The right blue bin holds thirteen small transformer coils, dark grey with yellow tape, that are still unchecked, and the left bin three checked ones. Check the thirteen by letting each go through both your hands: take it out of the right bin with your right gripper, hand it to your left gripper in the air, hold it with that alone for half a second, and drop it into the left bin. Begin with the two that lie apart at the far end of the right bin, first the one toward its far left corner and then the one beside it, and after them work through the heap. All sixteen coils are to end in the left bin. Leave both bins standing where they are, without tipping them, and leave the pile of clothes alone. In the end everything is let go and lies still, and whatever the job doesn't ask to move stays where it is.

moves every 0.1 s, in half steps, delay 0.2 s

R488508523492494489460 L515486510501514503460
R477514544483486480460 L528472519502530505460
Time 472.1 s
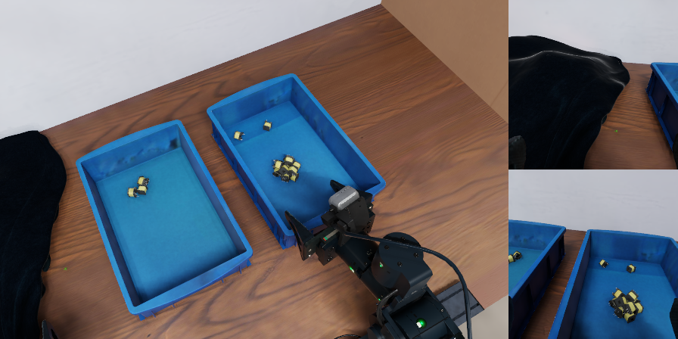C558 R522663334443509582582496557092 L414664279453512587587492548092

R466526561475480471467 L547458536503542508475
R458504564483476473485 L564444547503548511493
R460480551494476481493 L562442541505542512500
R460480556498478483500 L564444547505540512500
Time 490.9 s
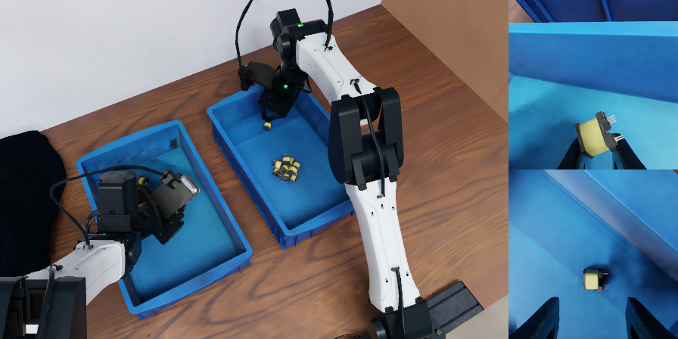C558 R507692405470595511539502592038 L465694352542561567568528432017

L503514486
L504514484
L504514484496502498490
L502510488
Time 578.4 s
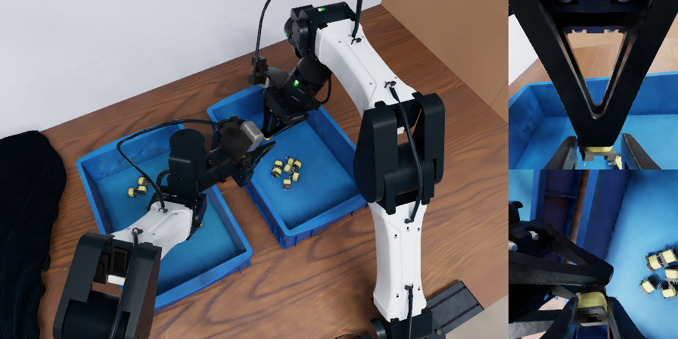C558 R505668373454587482566546559015 L507672373578514561559517421021

L501500498500500500495
L501500498500500500495
L501500498500500500504
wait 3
R500500500500500500514 L499502497
R500498500502500501510
R506488501 L492510498
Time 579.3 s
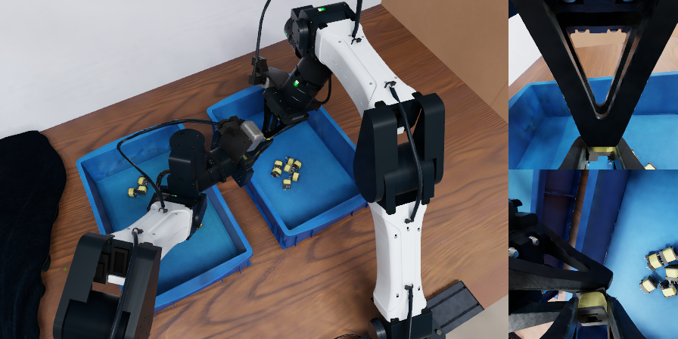C558 R505668373454587482566546559017 L507672373578514561559517421015

R512480502 L483518498
R517484507501510494500 L460516481495494509500
R520498510501518485500 L441516462488490519500
R516506504499518484500 L442496468493490519500
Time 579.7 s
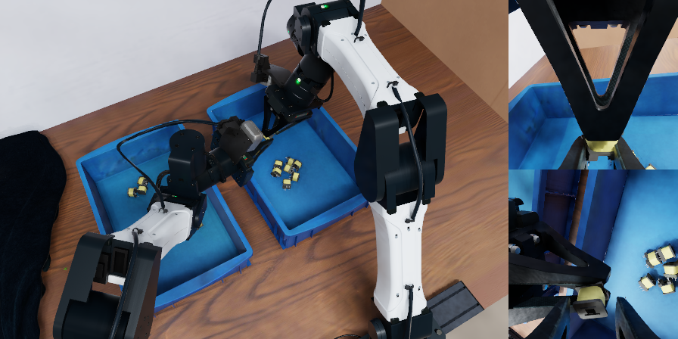C558 R506666373454587483566546559025 L507673372578514561559516421015

R519512499499522481500 L432440476510490516500
R519520494499524479500 L421438470509488518500
R523522485498526478500 L414450462503488520500
R524516481499528477500 L408452465505488521500
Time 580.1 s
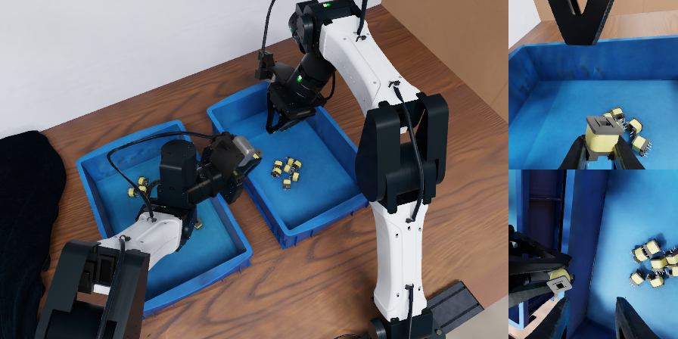C558 R508668375458590486574542553025 L500679365574528561561512421015

R520508479503528477500 L407458467507488522500
R516508479503528477500 L405466466506490523500
R513512475501528476500 L407484472505490525500
R513516475501528476500 L410498478505490525500
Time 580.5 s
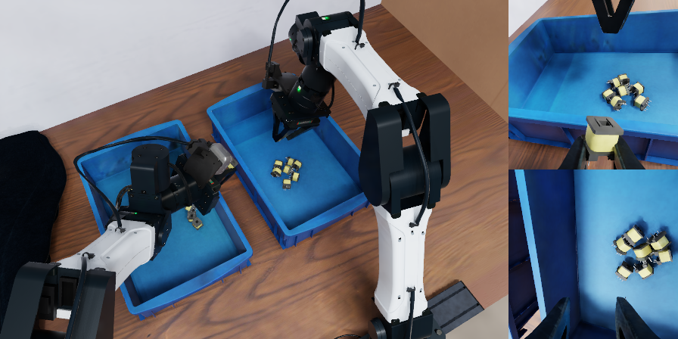C558 R512674375466593490584535542025 L487677359567539563564514424015

R514516473501528476500 L414510480503490524500
R514516473501530476500 L425528484500490525500
R513516475504530475500 L436538489502490526500
R512514477504528475500 L449538494503492524500
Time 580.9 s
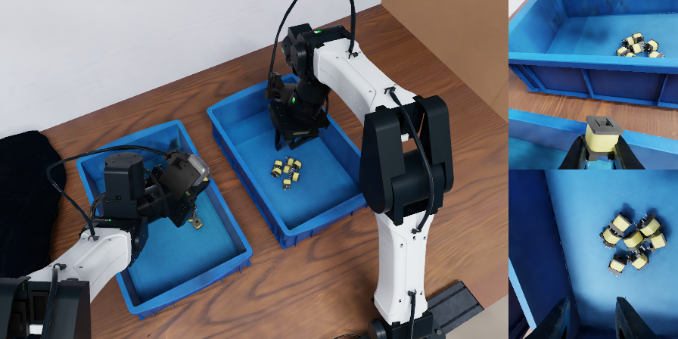C558 R513679372475596492592526530025 L475682354559549565566517427015

R512514477504528475500 L462552496499490524500
R511512479505528478500 L470560498494490524500
R510510480507526479500 L474570498492490523500
R511504483507522483500 L482562495493492519500
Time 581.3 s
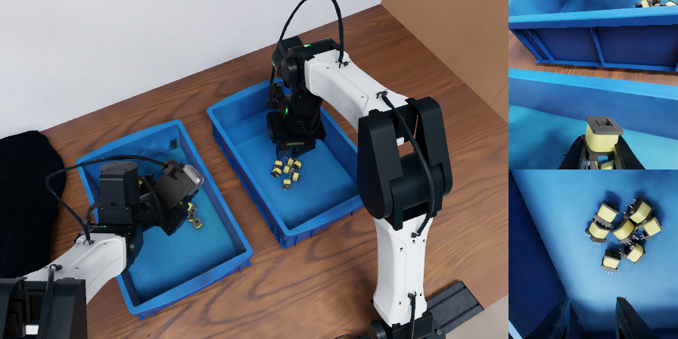C558 R514684370484598493597517518025 L469689354550555566567524430015

R510506485506524480500 L488540494495496513500
R510508485507524479500 L494520495498500508500
R507510486507524479500 L496510495
R507508486505518482500 L497508496
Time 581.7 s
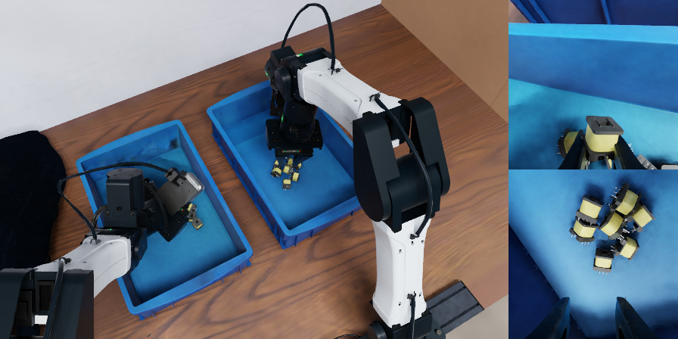C558 R515688369491599495599509507025 L466696354543561567568526432015

R508510489505514487500 L498508495
R507514490503508490500 L498508495
R506518488502504492500 L498508495
R506520488502502492500 L498508495
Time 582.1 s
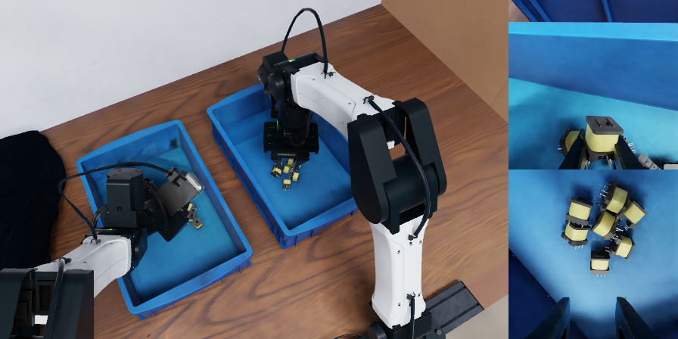C558 R515689369497600497600503498025 L466696354542562567568527432015

R506522485500500491500 L497508496
R506516485499500493500 L498504499
R505512487499500493500
R505510487499500493500
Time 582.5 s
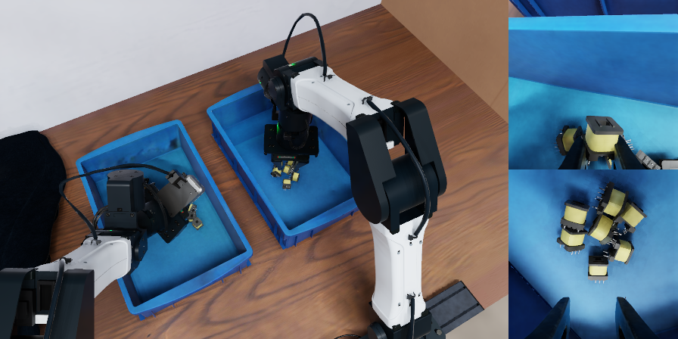C558 R515691369497600497600503497025 L466697353542562566567528431015

R505510487499500493500
R505510487499500493500
R505510487499500493500
R503506490
R503502495
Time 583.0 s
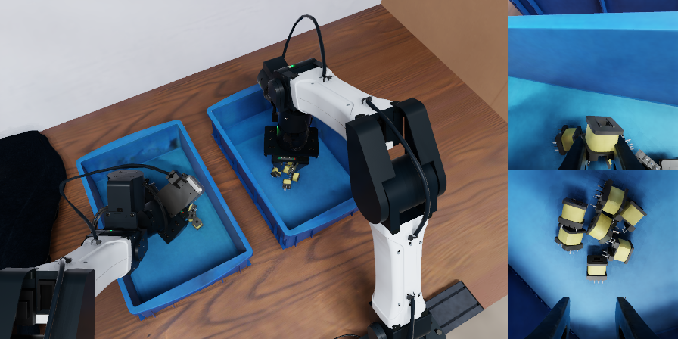C558 R515692368498600497600502497025 L466697353542562566567528431015

hold
hold
R499496502
R499496502
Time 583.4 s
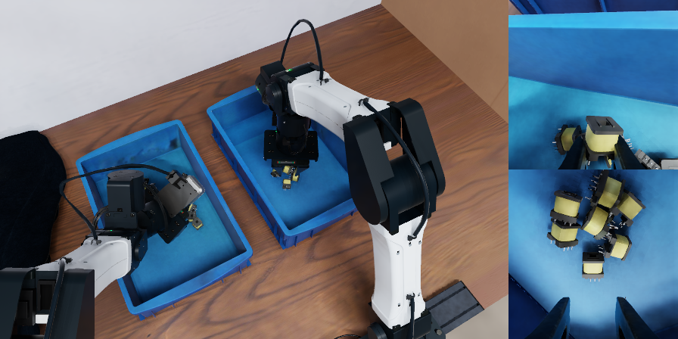C558 R516693367500600496600499497025 L466697353542562566567528431015

R497496501
R497496501
R497496501
R499496502
R499496502
R499496502
R499496502
R499496502
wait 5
R501520498 L500500500500500500518
R501538494500500500500 L500498500501500498518
R506552485 L500500500501500498510
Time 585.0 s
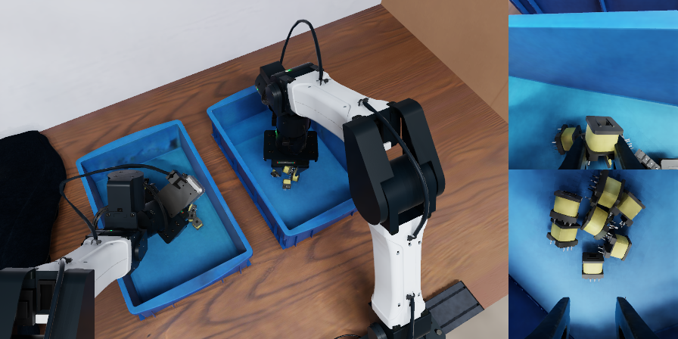C558 R515693367500600497600500497025 L466697353542562566567528431018

R507544481493500496500
R506540485493500496500
R505542487493500496500
R505546487491500495500
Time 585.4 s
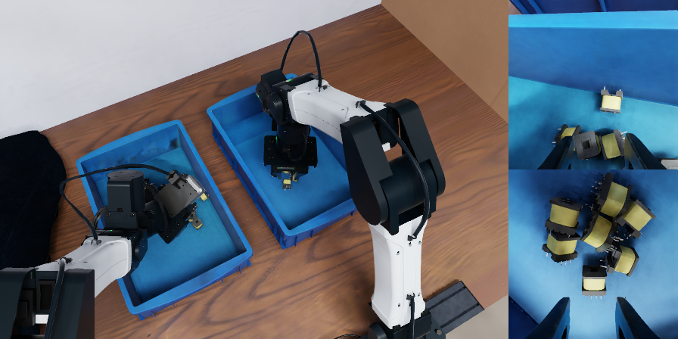C558 R515698367499600499600501497025 L466697353542562566567528431032

R507548483491500495500
R506550485491500495500
R507550481488500494500
R506540485489500494500 L502502496
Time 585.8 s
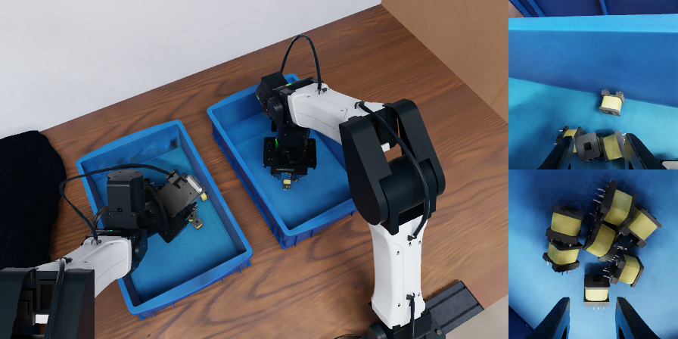C558 R515699368498600501600502497025 L466697353542562566567528431032

R503530490493500496500
R503526490493500496500
R504526488493500496500
R504526488493500496500
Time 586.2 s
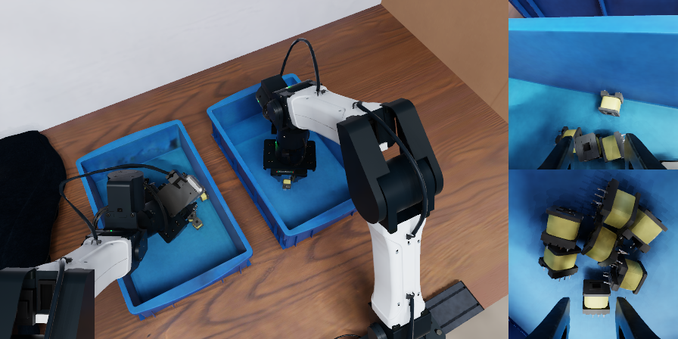C558 R515701368499600501600501497025 L466697353542562566567528431032

R504526488493500496500
R504526488491500495500
R505526487491500495500
R504526488493500496500
R505518491495500497500
R503510495
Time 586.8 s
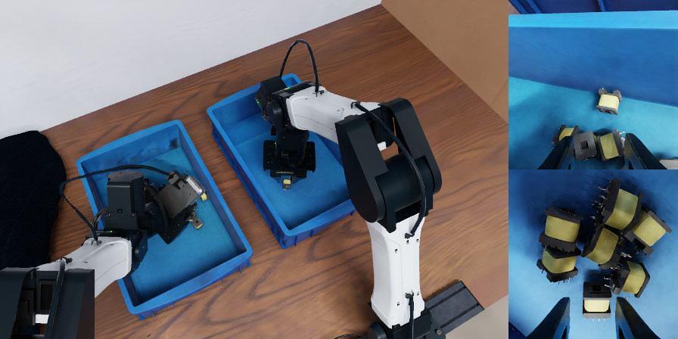C558 R515702367499600500600501497025 L466698353542562566567527431032

R501504498
hold
hold
hold
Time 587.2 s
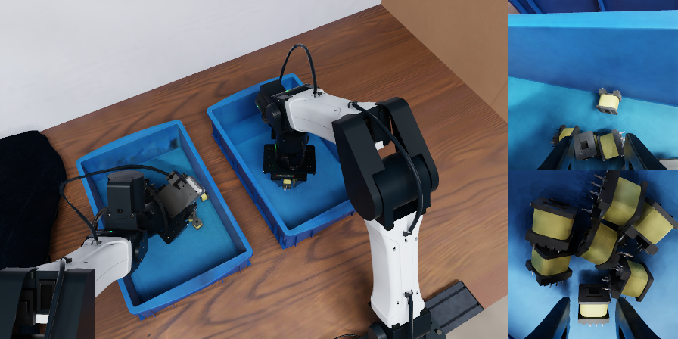C558 R515704366500600498600500497025 L466698353542562566567527431032

R500502500500500500485 L499500502500500500514
R500502500500500500485 L499498502500500500514
R500500500500500500493 L500498500500500500507
hold
hold
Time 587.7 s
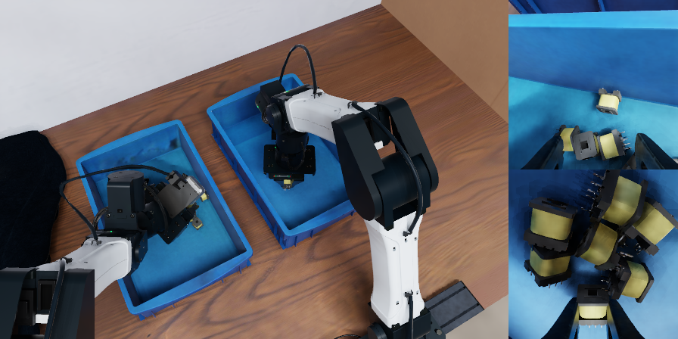C558 R516704366500600498600500497014 L466698353542562566567527431045

hold
R502484501500490509505
R504470502500478518500
R501448503500468525500
R496428503502462530500
R488406510507458535500
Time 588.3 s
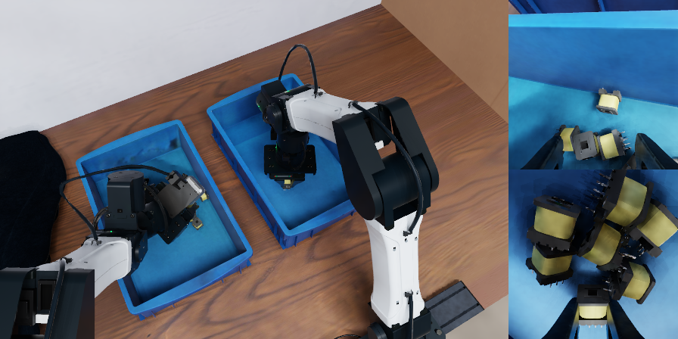C558 R516704366498600497600502502014 L466698353542562566567527431045

R478392520509456539500
R470386532512456542500 L501466503506504492500
R465384538515456544500 L501434503511508483500
R461386536515456544500 L515400506516512474500
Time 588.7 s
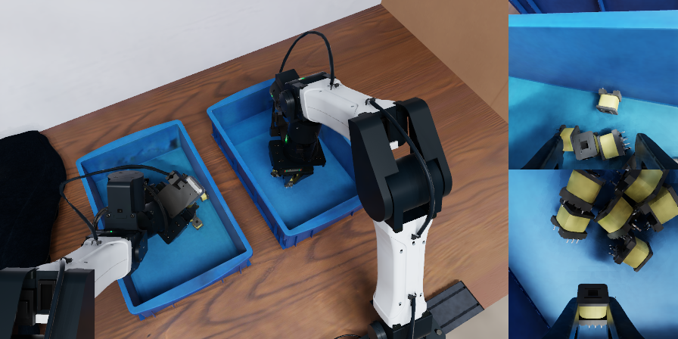C558 R516696365487599490597515519014 L467698353543562566567527431045

R459388535515456544500 L523372512520514470500
R463402533515460540500 L541370517522514471500
R466420530513464536500 L553380523521514473500
R472440524507468531500 L558392523520514474500
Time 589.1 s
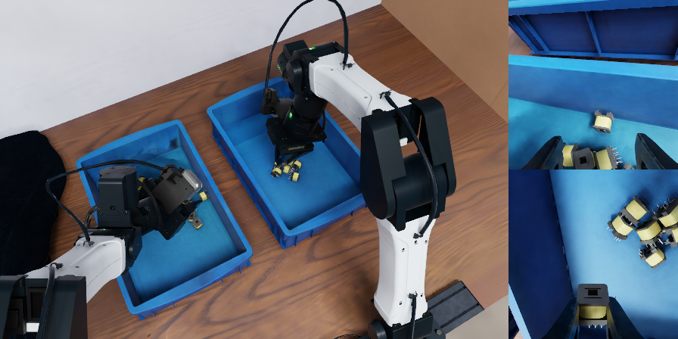C558 R511682368472595489588530538014 L470689353553554565566522428045

R476446521506468532500 L569404527519514476500
R475444523506468532500 L581412531519514476500
R477442522508472531500 L578426532518512478500
R483456520509480525500 L575458537514512478500
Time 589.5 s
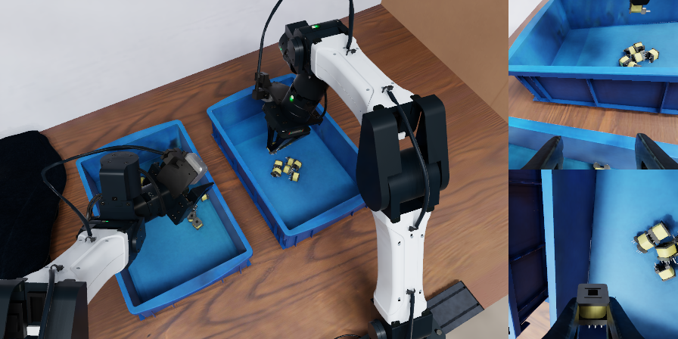C558 R507674370463592484577540550014 L478677356563541566564520426045

R490468515509488518500 L575490541508510477500
R496476512506494514500 L569508540502510479500
R499478511505496512500 L566512539502510479500
R499478511503498511500 L557502541506508480500
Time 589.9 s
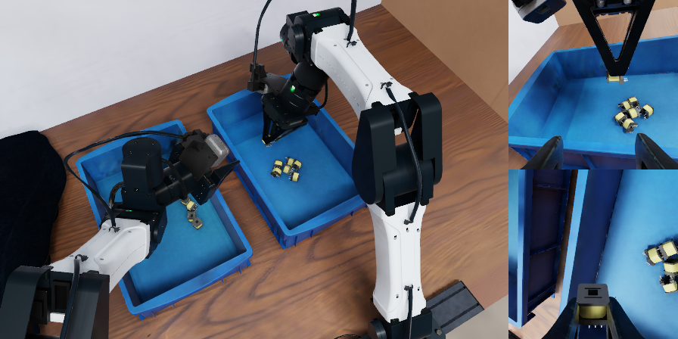C558 R505670371458589482568544558014 L490669362571527565561521424045

R499478511504498509500 L549504537505508482500
R500482509504500509500 L542506531503506486500
R498490504502500505500 L527504521501504489500
R497494501 L523502521501502494500
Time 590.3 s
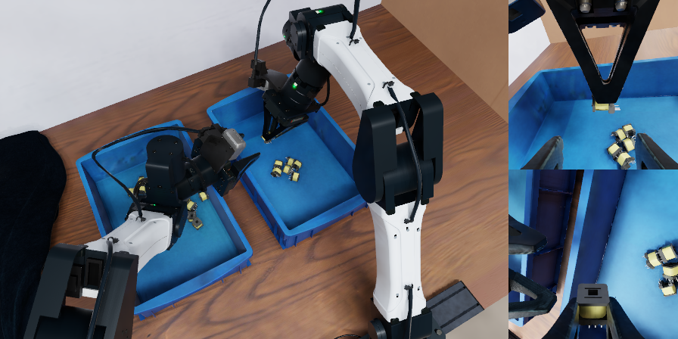C558 R505669372456588482567546559014 L499671367576518562559518422045

R497494501 L521498520
L523498521
L521502520
L518506521
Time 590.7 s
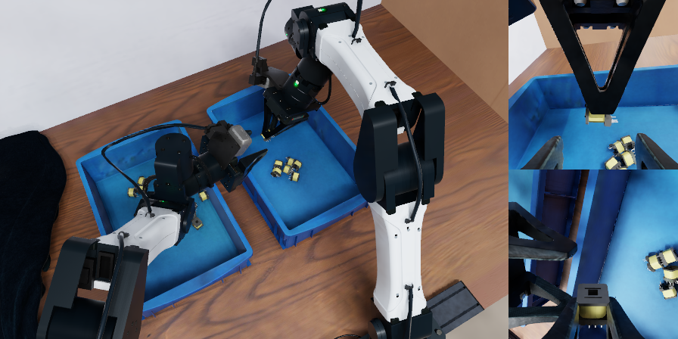C558 R505668373454587483566547559014 L503671370578515561559516421045

L516510522
L516510522
L512508520
L507506517
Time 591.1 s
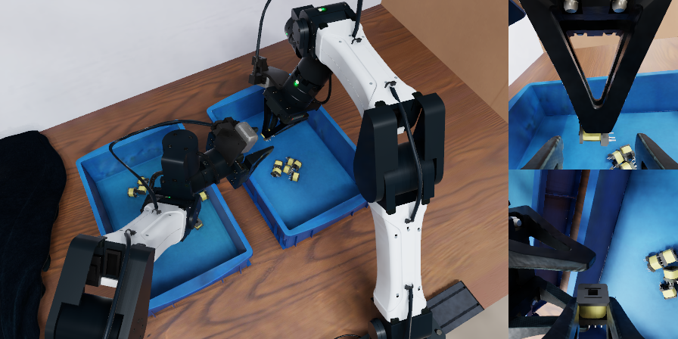C558 R505668373454587483565547559014 L505671371579514560557516420045

L502506514
L500506513
L500506513
L501506512
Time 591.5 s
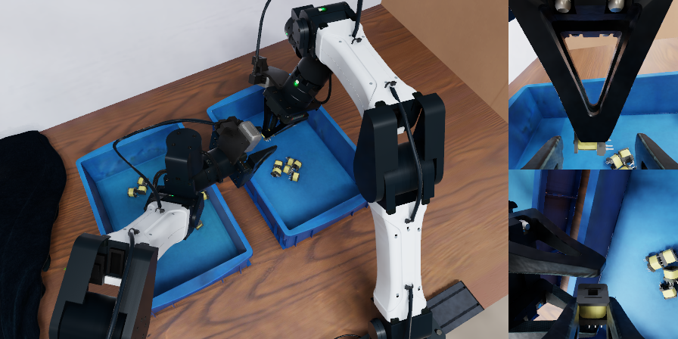C558 R505668373454587483565547559014 L507671372580514559557516419045

L501504507
L500502504
hold
hold
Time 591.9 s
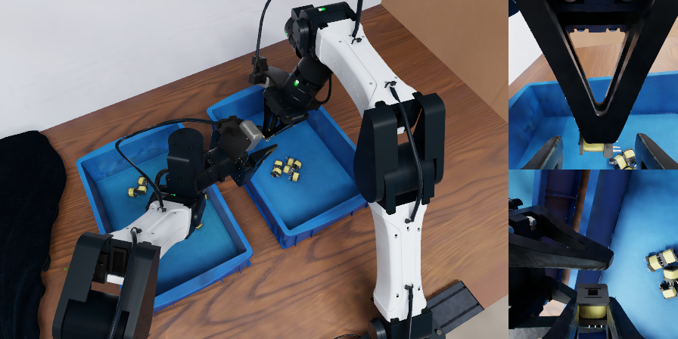C558 R505668373454587483565547559014 L507672373578514560558516420045

hold
hold
L500500500500500500464
L500500500500500500464
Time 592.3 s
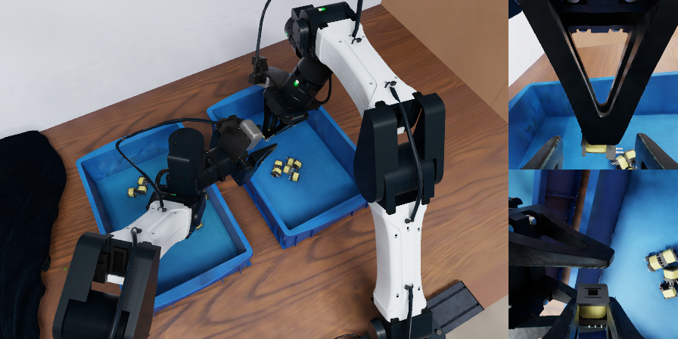C558 R505668373454587483565547559014 L507672373578514561559517421045

L500500500500500500484
L500500500500500500495
L500500500500500500495
L501500498500500500495
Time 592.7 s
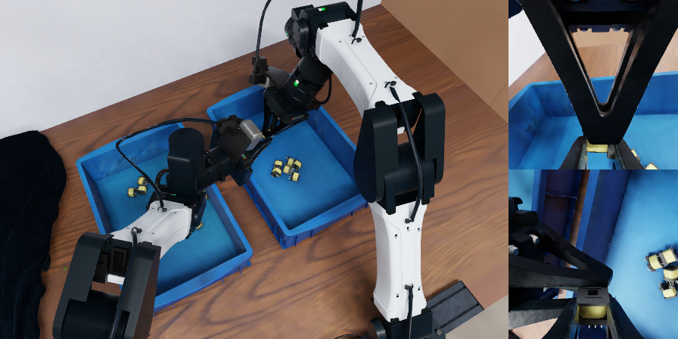C558 R505668373454587483566547559014 L507672373578514561559517421015

L500500500500500500505
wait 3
R502500501500500500514
R502500501500500500511
R506490501500500500505 L492508498
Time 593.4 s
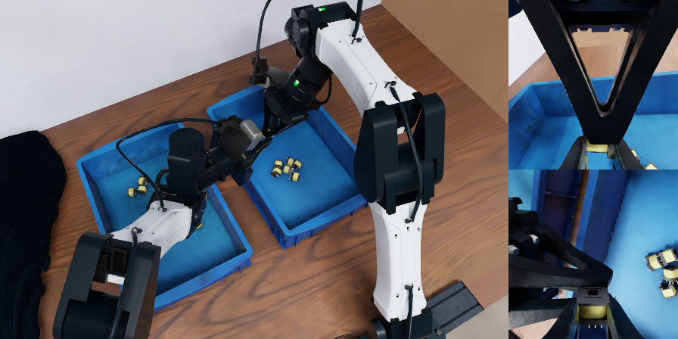C558 R505668373454587483566547559016 L507672373578514561559517421015

R512480504 L485514499
R524492510510488494500 L460514481495494509500
R538510518520476488500 L442512461491490518500
R536518514517476489500 L442500463493490517500
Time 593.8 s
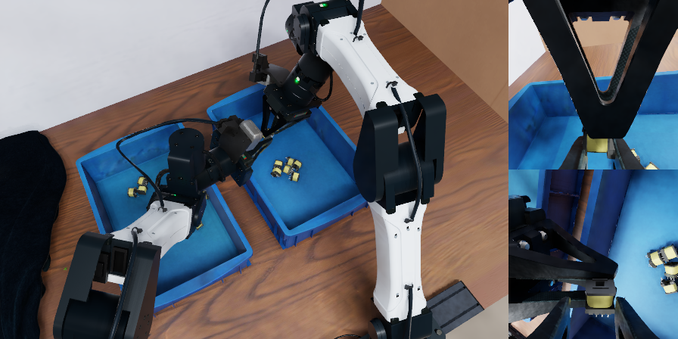C558 R506665373454587483566546560024 L507673373578515561559516421015

R537528508518474487500 L432448469507490517500
R537538503518474487500 L424432465509488518500
R539546495517472484500 L418440455505488521500
R540542487518472482500 L414450453505488521500
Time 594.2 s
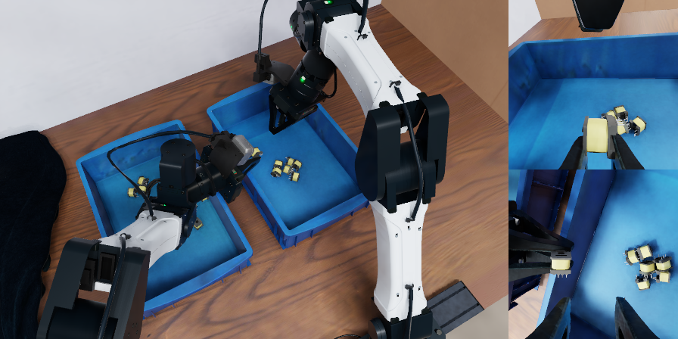C558 R510667375460591486561537570024 L500679367574528561561512421015

R538532484522470484500 L412462452504490522500
R537524481523468485500 L411472449504490522500
R533524481524468483500 L414488453505490525500
R531526480524468483500 L418504458503490524500
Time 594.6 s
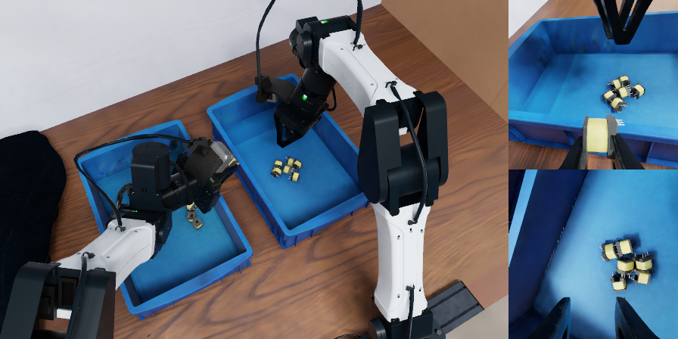C558 R514678374469594488554528579024 L488677359567539563564514424015

R529530479523468482500 L422516459503490524500
R525530477523466482500 L433534465500490525500
R520530479522466484500 L444540473500490525500
R516526479519470485500 L456538480500492522500
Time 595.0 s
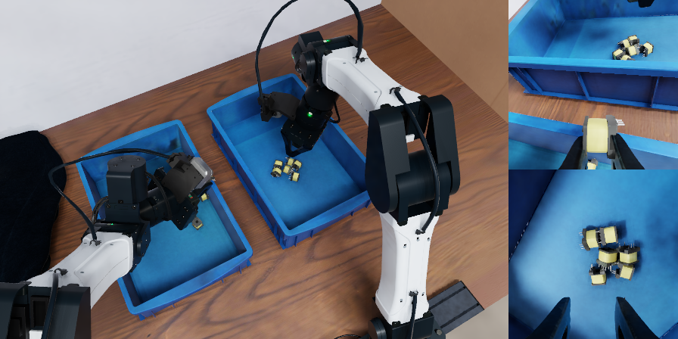C558 R518684373477597496545514588024 L476682353559548565566518427015

R512514481515476488500 L465526484502494517500
R508506484509482491500 L472528488499494515500
R505500487507488495500 L477532488497494514500
R504500488506492497500 L480534490498494512500
